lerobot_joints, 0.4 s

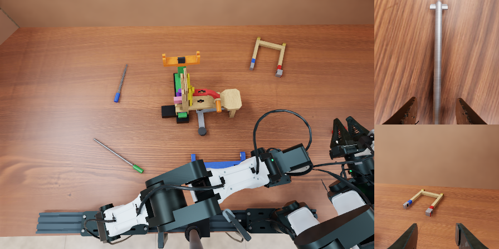R joints -61 71 13 53 -69 -4, 256 -391 202, 99 13 -4, 13 -99 -1, 35. L joints -73 131 93 -23 3 6, 157 -268 25, 9 -48 -87, -98 -19 0, 35. Camera 62 30 787, 31 0 -95, -1 -100 0
{"right_j1.pos": -61.4, "right_j2.pos": 70.5, "right_j3.pos": 12.8, "right_j4.pos": 52.6, "right_j5.pos": -69.2, "right_j6.pos": -4.1, "right_grip.pos": 37, "left_j1.pos": -73.0, "left_j2.pos": 131.0, "left_j3.pos": 92.7, "left_j4.pos": -22.8, "left_j5.pos": 3.4, "left_j6.pos": 6.5, "left_grip.pos": 37}

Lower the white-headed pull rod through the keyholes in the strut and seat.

{"right_j1.pos": -61.4, "right_j2.pos": 70.5, "right_j3.pos": 12.8, "right_j4.pos": 52.6, "right_j5.pos": -69.2, "right_j6.pos": -4.1, "right_grip.pos": 38, "left_j1.pos": -73.0, "left_j2.pos": 132.6, "left_j3.pos": 93.1, "left_j4.pos": -20.5, "left_j5.pos": 3.4, "left_j6.pos": 5.9, "left_grip.pos": 38}
